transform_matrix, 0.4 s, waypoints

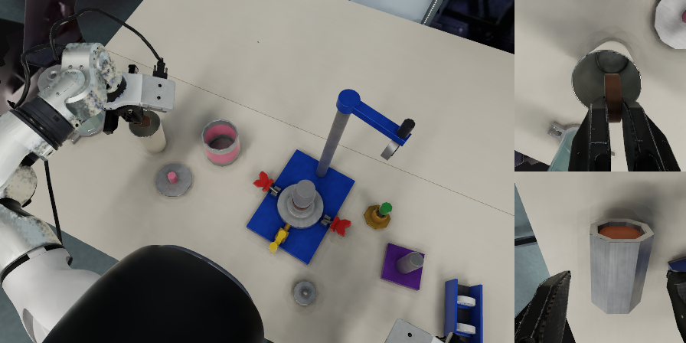R 188 -279 64, 2 -2 -100, 100 -4 2, 61. L 289 329 121, 17 0 -99, -86 -50 -14, 10. Camera 92 -37 697, 34 21 -92, 52 -85 0
right matrix: 0.037 0.999 0.022 0.188 0.999 -0.037 -0.024 -0.279 -0.024 0.023 -0.999 0.064; gripper: 0.061
left matrix: 0.490 -0.856 0.165 0.289 -0.868 -0.497 -0.002 0.329 0.084 -0.142 -0.986 0.121; gripper: 0.010

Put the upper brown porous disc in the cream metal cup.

right matrix: 0.053 0.998 0.030 0.190 0.998 -0.052 -0.038 -0.283 -0.037 0.032 -0.999 0.065; gripper: 0.062
left matrix: 0.502 -0.845 0.183 0.292 -0.860 -0.510 0.001 0.331 0.093 -0.158 -0.983 0.126; gripper: 0.002
